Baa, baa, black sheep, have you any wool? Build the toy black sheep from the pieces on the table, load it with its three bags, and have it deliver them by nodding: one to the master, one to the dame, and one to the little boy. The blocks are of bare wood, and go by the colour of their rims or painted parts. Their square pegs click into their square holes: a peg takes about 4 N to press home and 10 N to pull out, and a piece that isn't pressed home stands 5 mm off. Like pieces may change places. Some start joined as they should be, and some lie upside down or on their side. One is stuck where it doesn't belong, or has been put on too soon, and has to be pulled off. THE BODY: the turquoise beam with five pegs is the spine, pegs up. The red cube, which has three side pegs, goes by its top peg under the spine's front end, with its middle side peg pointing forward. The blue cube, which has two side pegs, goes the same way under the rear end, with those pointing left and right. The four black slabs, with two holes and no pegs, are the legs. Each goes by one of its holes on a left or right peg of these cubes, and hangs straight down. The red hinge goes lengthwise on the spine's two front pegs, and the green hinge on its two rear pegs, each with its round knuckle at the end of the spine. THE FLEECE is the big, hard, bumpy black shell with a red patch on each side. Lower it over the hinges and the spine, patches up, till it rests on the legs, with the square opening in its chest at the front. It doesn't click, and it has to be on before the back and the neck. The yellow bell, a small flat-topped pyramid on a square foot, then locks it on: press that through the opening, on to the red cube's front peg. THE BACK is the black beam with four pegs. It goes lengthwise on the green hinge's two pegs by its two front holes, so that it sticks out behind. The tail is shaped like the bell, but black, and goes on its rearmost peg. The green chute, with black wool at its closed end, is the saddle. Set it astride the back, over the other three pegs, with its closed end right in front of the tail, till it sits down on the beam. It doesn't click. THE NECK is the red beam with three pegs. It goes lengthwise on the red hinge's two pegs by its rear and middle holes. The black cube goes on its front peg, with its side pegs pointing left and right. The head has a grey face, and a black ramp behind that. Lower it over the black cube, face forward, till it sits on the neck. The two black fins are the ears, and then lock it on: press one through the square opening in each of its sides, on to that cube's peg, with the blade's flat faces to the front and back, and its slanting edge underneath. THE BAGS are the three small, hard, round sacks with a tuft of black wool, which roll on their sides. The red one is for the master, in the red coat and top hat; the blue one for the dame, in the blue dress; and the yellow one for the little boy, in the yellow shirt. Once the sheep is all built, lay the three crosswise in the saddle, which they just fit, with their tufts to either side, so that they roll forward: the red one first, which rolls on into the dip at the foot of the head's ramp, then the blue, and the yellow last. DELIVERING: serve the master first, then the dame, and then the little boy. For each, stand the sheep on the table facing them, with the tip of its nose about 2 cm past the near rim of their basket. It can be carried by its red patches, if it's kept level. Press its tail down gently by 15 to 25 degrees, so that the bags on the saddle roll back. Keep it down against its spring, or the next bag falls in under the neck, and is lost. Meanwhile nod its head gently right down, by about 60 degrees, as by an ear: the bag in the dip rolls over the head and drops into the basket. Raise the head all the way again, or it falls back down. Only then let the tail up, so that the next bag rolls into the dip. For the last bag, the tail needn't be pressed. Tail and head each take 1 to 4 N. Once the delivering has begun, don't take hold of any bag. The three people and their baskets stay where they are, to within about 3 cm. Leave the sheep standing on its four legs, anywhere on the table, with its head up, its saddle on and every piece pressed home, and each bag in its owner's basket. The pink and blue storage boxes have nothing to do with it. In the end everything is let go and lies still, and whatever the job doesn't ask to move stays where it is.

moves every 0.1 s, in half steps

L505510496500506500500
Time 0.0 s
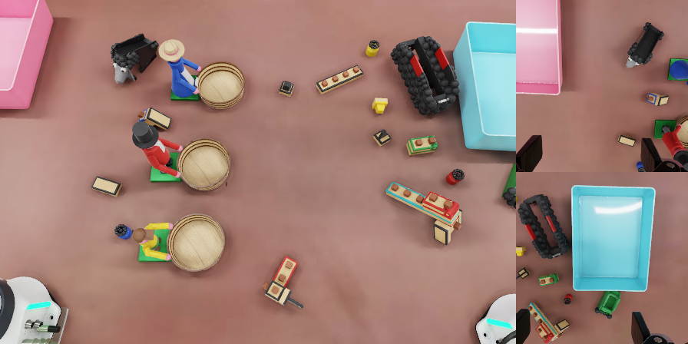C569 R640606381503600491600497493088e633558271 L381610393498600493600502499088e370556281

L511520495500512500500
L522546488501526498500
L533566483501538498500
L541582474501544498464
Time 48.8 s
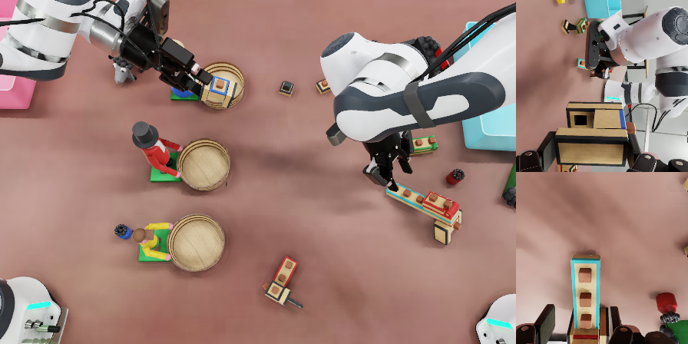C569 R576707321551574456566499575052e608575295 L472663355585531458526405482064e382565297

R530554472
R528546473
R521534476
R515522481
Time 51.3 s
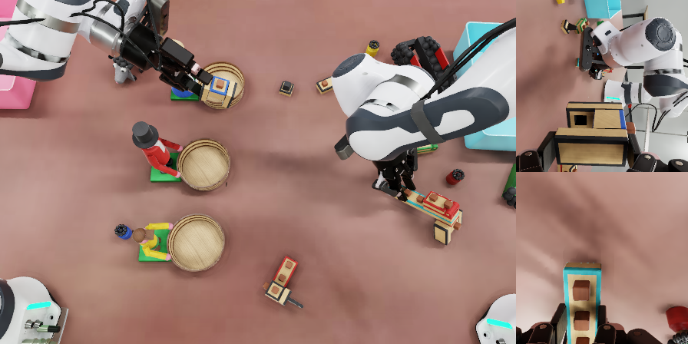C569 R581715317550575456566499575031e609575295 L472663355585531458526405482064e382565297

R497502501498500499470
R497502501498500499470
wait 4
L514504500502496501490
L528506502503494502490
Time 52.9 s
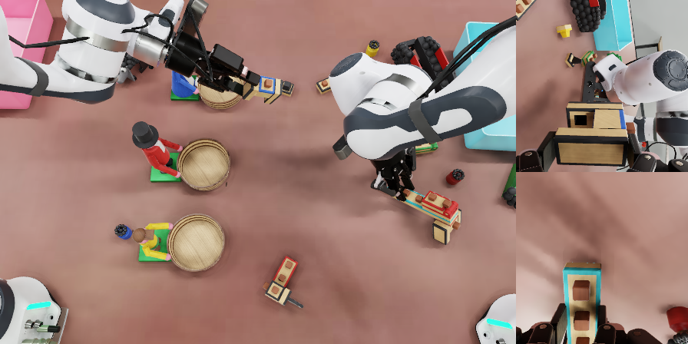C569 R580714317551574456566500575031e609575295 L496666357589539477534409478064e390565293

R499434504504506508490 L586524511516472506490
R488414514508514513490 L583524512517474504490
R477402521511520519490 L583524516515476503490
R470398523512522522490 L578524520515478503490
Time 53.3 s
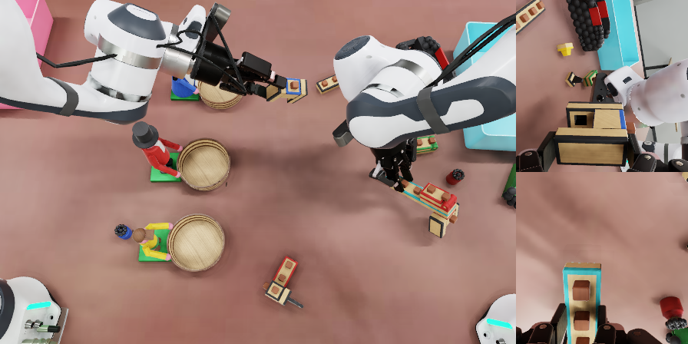C569 R577707321545578457570499572031e611571291 L508668356590543490540411476064e394565291

R462396521515526529490 L569528522512480503490
R455396513517528535490 L561530524511484502490
R447402515521530538490 L542530520507488500490
R447410518524530540490 L527528520506492499490
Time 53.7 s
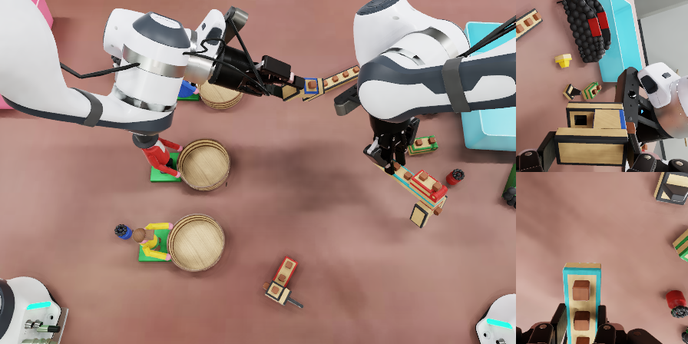C569 R568694326527587459579504561031e615565283 L516668357589545497543413475064e398566291

R466432508521522530490 L514526519503494499490
R466438511519522529490 L509522518503494499490
R458442516519522529490 L508520517503494499490
R459446518517520528490 L506520516503494499490
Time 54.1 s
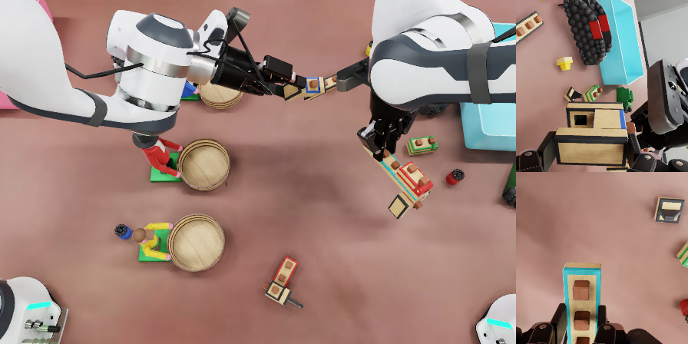C569 R560686330512593465585509552031e617561275 L516669358589545498543413475064e399567292

R455442525519522529490 L507518512
R451436527521524530490 L506514506
R457440525517522528490 L504506505
R456436526520524528490
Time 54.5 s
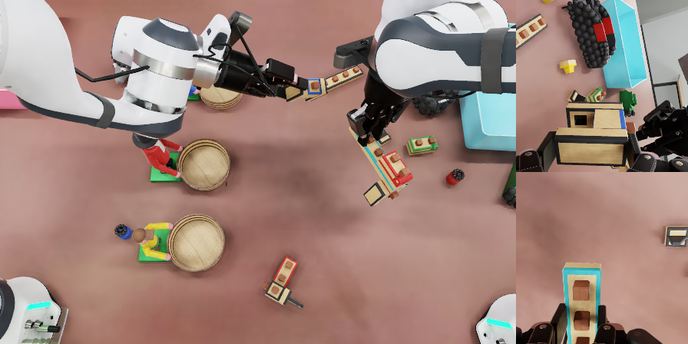C569 R551680335497596471588516545031e618559271 L517672359589545500543413475064e400569293

R451434530521526530490 L498494503
R456440526520524528490 L497494501
R457436529520526528490 L497496498
R456436531521528526490 L498498496
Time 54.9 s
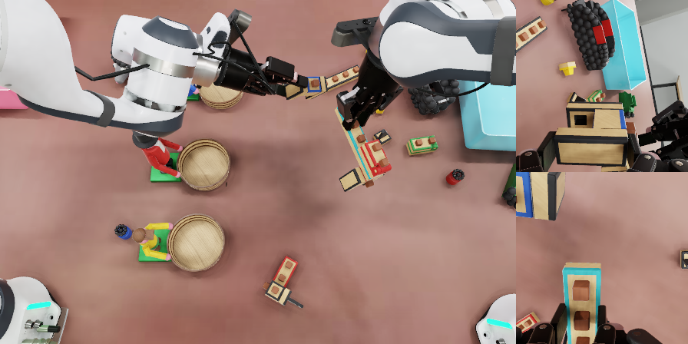C569 R542673341483596480590524537031e618558267 L517672360590544500543413475064e400569294

R460438528519528525490 L498498496
R465442525519526522490 L498498496
R472448520517522521490 L498498496
R479452517515520517490 L498498496
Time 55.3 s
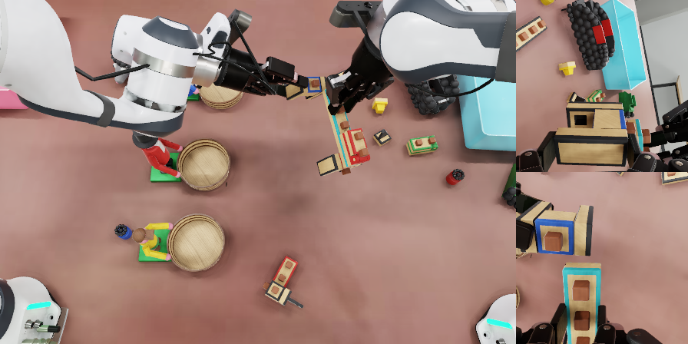C569 R535667345472595488590531531031e619557264 L517672360590544500543413475064e400569294

R487458513513518516490 L498498496
R491460511512516515490 L498498496
R496466507511514512490 L498498496
R497468505509514511490 L498498496
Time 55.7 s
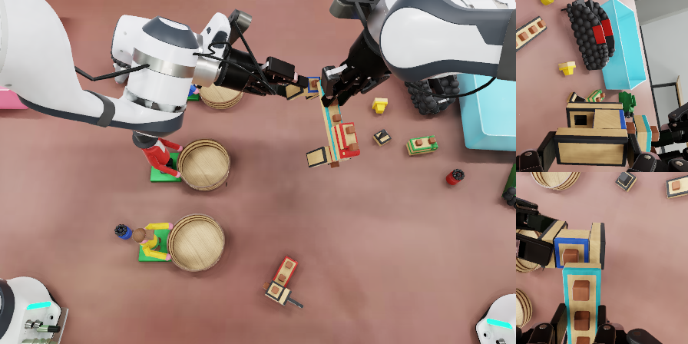C569 R531664348467594493590534528031e619557263 L517672360590544500543413475064e400569294

R498468503511514509490 L498498496
R498466503511514509490 L498498496
R498466503509512511490 L498498496
R502468501508512510490 L498498496
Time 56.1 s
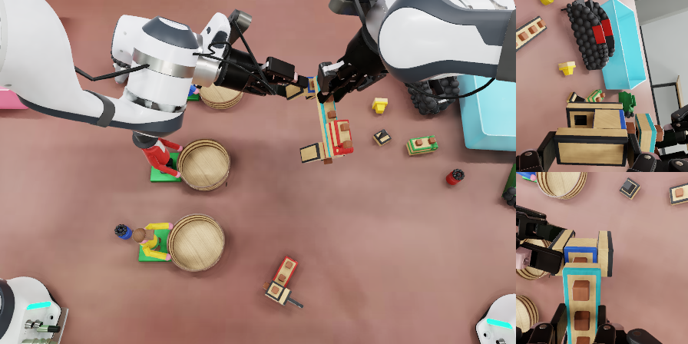C569 R529663349464593495590536526031e618557263 L517672360590544500543413475064e400569294

R507472500507510507490 L498498496
R510476499508508506490
R511476498508508506490
R511476498507508504490
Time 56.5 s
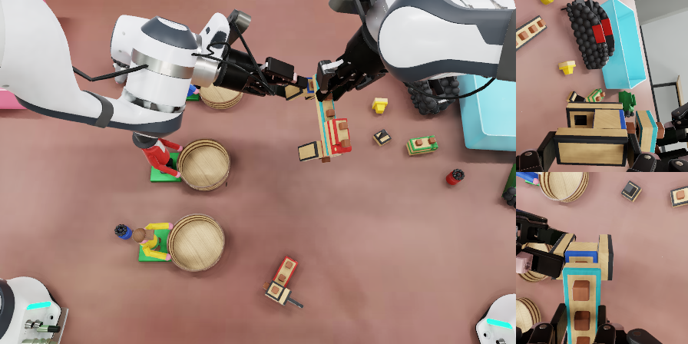C569 R529662349463593496590537525031e619556262 L517671359590545500543413475064e399569293

R512476496507508504490
R512478496507506504490
R511480498505504503490
R508486498
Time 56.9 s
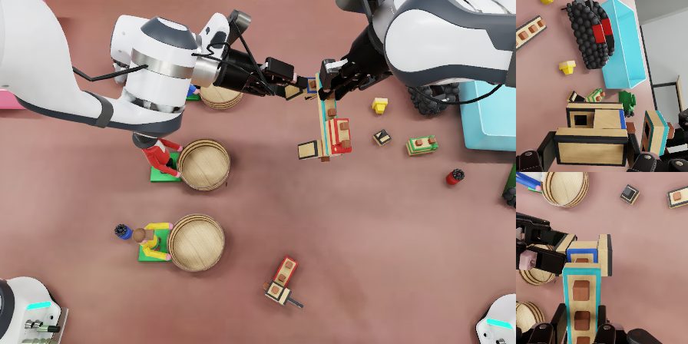C569 R530660348461592499590538523031e619556259 L517671359590545500543413475064e399569293

R506494502
R502500504
R498504506
R495506504
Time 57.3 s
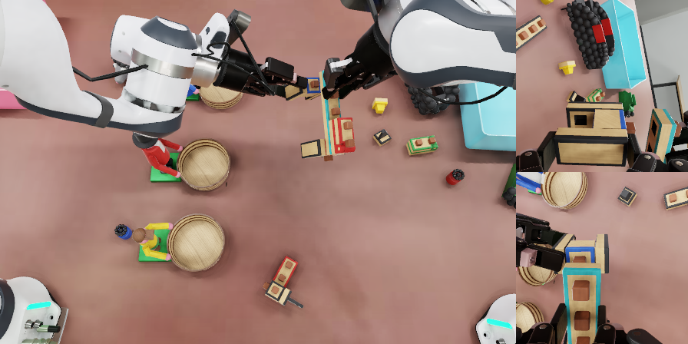C569 R531659348461592501590538523031e620555257 L517671359590545500543413475064e399569293

R493504503
R492504502
R492504502
R493504503
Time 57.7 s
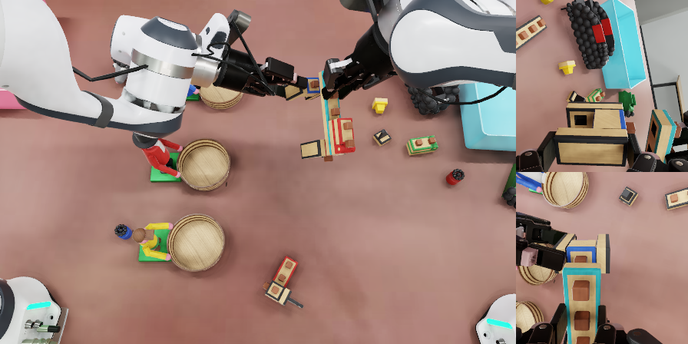C569 R531659348461592500590538523031e619555257 L517671359590544500543413475064e399569293

R495504504
R494502506
R494500506
R494496506
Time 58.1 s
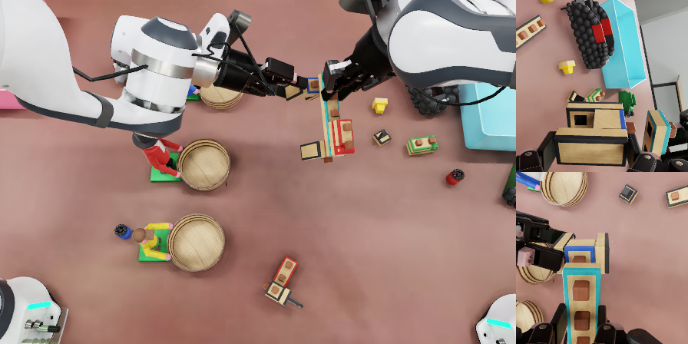C569 R531660348461592500590538523031e619555258 L517671359590544500543413475064e399569293

R494496506
R497496505
hold
hold
